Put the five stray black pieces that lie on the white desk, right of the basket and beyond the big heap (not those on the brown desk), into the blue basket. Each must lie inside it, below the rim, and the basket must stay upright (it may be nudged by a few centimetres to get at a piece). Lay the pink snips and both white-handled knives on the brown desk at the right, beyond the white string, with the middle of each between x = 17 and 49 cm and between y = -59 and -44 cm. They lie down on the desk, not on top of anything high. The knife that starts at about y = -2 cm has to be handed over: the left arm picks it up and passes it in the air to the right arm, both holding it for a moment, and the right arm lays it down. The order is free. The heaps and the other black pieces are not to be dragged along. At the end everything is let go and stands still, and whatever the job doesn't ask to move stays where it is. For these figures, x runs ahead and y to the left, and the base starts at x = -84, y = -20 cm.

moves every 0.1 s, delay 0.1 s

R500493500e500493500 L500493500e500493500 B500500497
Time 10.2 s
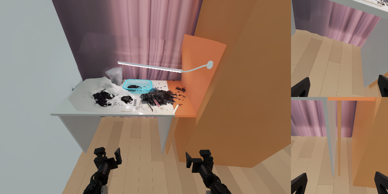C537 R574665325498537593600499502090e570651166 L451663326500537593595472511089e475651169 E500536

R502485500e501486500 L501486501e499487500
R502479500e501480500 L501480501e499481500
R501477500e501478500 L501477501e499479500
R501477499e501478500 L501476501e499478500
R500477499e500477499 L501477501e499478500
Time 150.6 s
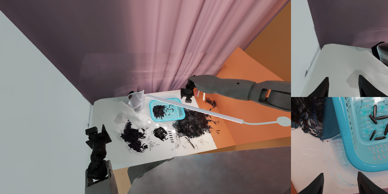C558 R590701368501600493401502514045e646590298 L437647293470538587594500533039e493639144 E474558

R503497503
R501497502
R501497502
R501497502
R501497502
R501498501
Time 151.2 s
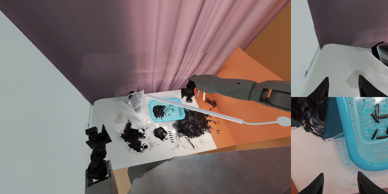C558 R591701368501600493401502514045e647590298 L437647293470538587594500533039e493639144 E474558

R500498501
R499498501
R499498501
hold
hold
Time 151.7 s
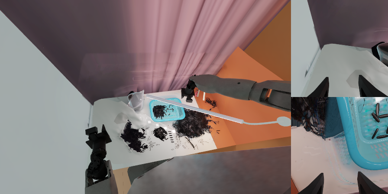C558 R591700368501600493401502514045e647590298 L437647293470538587594500533039e493639144 E474558

hold
hold
hold
hold
hold
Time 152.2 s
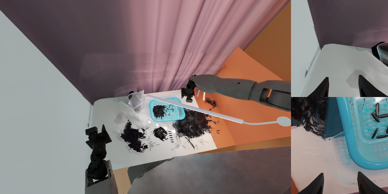C558 R591700368501600493401502514045e647590298 L437647293470538587594500533039e493639144 E474558

hold
hold
hold
hold
hold
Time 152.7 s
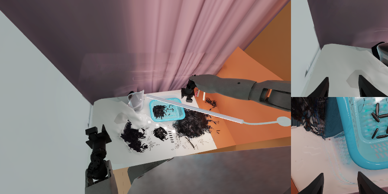C558 R591700368501600493401502514045e647590298 L437647293470538587594500533039e493639144 E474558

done
